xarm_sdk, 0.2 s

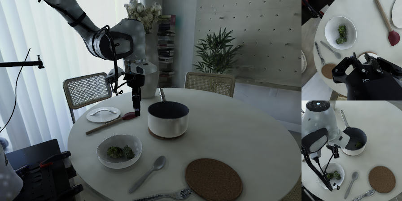R 499 -1 167, 1 0 -100, 53 85 1, 41. Camera 173 -576 487, 52 76 -39, 82 -57 -1
arm.set_servo_cartesian([498.5, -1.2, 166.5, 179.4, 0.5, 148.3])
arm.set_gripper_position(393)

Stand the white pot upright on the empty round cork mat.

arm.set_servo_cartesian([576.3, 48.5, 169.4, 179.6, -0.2, 172.3])
arm.set_gripper_position(391)
